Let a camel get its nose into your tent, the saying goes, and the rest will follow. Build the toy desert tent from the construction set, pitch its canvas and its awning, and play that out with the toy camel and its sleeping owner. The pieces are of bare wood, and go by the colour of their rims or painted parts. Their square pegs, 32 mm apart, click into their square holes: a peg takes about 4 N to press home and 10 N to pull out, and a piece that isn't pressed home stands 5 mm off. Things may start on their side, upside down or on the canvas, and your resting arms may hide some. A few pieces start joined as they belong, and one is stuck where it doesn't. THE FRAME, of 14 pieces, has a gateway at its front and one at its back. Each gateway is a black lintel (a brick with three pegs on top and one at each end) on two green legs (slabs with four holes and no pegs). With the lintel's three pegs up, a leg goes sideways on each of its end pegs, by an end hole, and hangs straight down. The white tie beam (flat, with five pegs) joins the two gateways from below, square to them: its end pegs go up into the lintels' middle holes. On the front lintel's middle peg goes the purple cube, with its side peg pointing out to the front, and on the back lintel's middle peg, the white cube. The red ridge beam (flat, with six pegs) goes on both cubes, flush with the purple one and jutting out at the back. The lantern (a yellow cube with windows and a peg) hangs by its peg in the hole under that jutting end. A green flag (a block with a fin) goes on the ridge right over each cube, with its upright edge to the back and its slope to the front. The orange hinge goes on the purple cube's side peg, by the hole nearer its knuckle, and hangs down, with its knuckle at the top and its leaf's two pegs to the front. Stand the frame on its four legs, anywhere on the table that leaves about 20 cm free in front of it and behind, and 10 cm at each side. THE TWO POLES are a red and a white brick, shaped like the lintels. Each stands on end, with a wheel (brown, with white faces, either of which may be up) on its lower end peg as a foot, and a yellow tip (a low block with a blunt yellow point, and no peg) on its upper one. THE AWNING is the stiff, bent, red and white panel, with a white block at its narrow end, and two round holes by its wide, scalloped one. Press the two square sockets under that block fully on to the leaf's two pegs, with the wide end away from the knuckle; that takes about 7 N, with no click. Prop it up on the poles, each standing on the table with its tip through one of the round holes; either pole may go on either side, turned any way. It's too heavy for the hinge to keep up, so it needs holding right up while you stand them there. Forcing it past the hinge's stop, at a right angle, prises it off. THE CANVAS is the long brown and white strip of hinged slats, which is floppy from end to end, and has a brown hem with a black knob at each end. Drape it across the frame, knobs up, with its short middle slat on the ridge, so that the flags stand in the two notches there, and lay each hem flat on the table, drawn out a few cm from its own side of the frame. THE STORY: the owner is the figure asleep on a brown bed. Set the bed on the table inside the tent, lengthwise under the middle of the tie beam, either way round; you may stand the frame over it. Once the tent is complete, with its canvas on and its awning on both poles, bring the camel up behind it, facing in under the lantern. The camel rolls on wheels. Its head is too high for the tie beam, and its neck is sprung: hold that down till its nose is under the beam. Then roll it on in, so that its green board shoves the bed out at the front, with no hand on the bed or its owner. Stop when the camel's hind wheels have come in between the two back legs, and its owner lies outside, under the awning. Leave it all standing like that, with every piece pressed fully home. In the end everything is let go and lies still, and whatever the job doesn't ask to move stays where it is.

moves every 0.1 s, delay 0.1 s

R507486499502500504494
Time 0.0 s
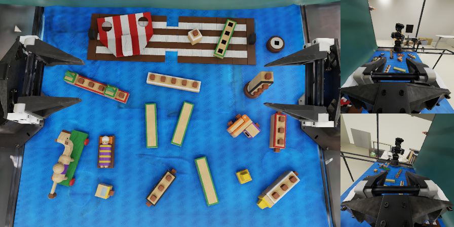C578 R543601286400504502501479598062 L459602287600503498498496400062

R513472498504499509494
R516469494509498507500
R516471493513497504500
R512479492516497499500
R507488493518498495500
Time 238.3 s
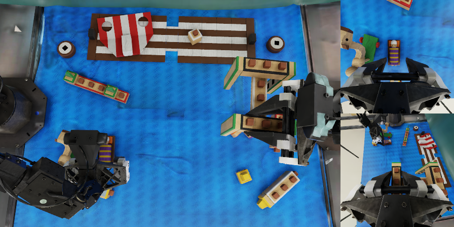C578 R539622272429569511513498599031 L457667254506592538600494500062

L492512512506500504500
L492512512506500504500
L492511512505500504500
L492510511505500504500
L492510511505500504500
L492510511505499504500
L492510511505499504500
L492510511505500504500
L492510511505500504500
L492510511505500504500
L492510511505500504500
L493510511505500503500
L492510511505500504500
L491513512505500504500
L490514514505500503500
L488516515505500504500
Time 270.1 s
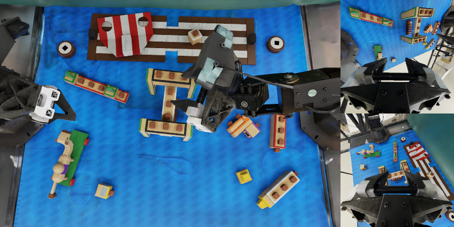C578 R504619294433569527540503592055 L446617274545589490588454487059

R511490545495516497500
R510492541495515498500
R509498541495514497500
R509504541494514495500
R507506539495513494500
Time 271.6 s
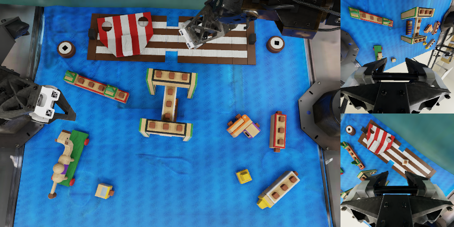C578 R517635335475592529582504557055 L446617274545589490588454487059

R508525526493509493500
R508526524493508493500
R506523519495506495500
R504519514497504497500
R502515510498503499500
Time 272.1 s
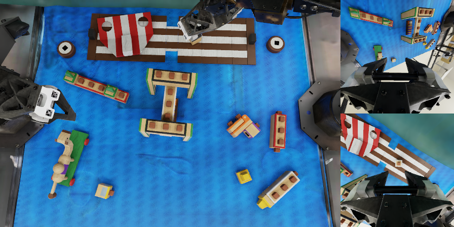C578 R519647342488597522586500550055 L446617274545588490588454487059

R501510509499503500500
R502506510
R502504509
R502504509
R502505508500502500500
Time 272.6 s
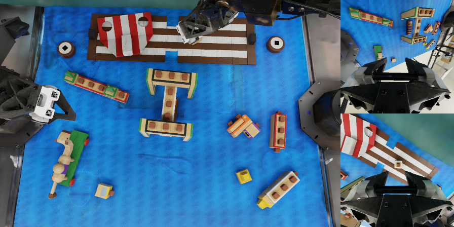C578 R519652342489597520587499550055 L446617274545588490588454487059

R503506507
R503506508
R503503509
R504501508
R505499508
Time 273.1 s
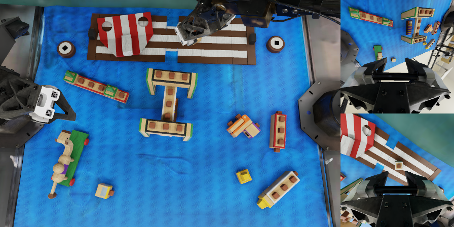C578 R518655343490597520587499550055 L446617274545588490588454487059

R504498507
R505499506
R505498507
R505498507
R505499506
R505498507
R505498507
R505498507
R505499506
R505498507
R504498505
R503498504
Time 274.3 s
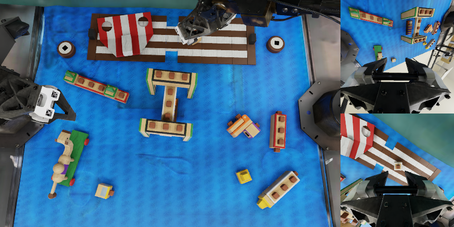C578 R519656344490597520587499549055 L446617274545588490588454487059

R503498504
R503498504
R503498504
R503498504
R503498504
R502498503
R501498502
R500497501
R500497500
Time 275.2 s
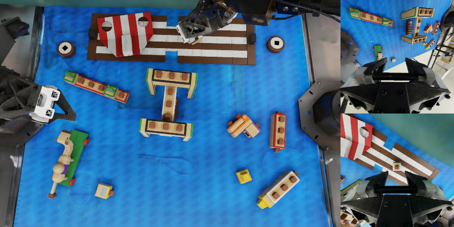C578 R520656344490597520588499548055 L446617274545588490588454487059

R500497500
R500497500
R500497500
R500497501
R499497500
R499497500
R499497500
R499497500
R498506502
R498513504
R498516505
R500521504
R501520504
R500518503
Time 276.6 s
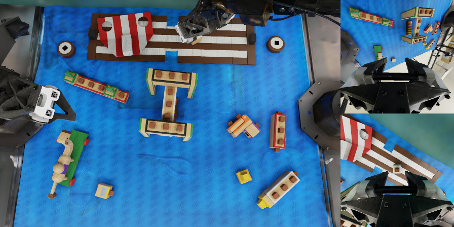C578 R518659346488597521588500548055 L446617274545588490588454487059

R501517502
R501514501
R501514501
R501515502
R501516502
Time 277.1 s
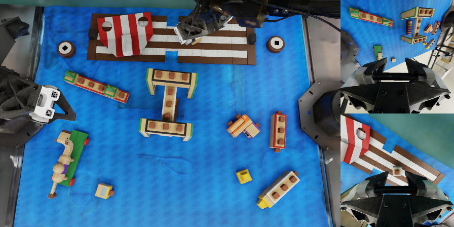C578 R518663347488597521588500548055 L446617274545588490588454487059

R502512501
R502509500
R502508500
R502508500
R501508500
R502508500
R502507500
R502507500
R502507500
R501507499
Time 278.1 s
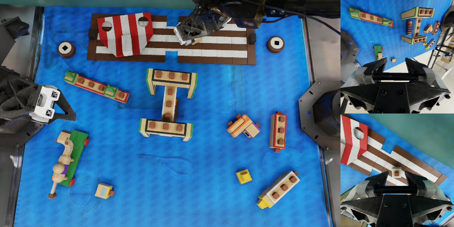C578 R518664348489597521588500548055 L446617274545588490588454487059

R501505499
R500503499
R500503500
R501503500
hold
hold
R500502499
R500502499
R501502500
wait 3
R500501500500500500460
R500501500500500500460
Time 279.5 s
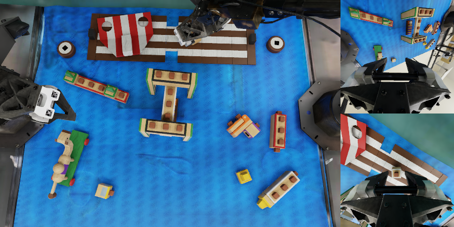C578 R518665348489597521588499548042 L446617274545588490588454487059

R500501500500500500460
R501501499500500500470
R501501499500500500470
R500501500500500500470
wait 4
R498485501501500501490
R496469502501500503490
R495457500502500503490
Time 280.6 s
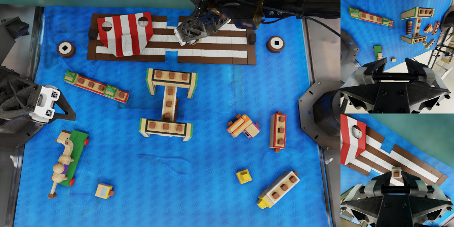C578 R519664347491597520588498548030 L446617274545588490588454487059

R492450500502501505490
R489446488502502506490
R487442478502504508490
R482441462501505508490
R480444453500506507490
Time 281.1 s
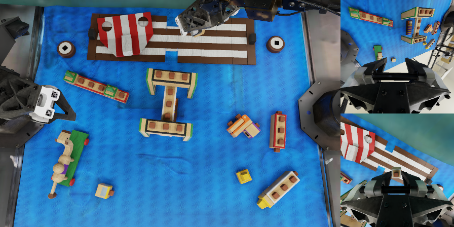C578 R517646342487597522591503541030 L446617274545588490588454487059

R480448449499507505490
R481450447499507505490
R483457452499506505490
R485462457499506504490
R486466461499506503490
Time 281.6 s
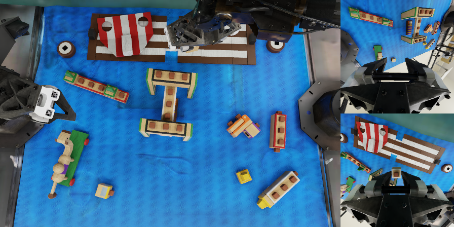C578 R511631321486597521596507528030 L446617274545588490588454487059

R486470462499506502490
R486475459499506502490
R486481461499505501490
R486482461499506500490
R486482460499506500490
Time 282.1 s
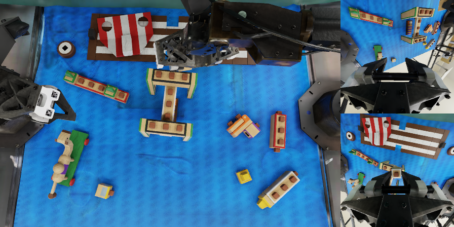C578 R506623305488597520598509516030 L446617274545588490588453487059

R486480459499507501490
R487481457499507501490
R487483457500508501490
R487485457500508501490
R487490456500508500490
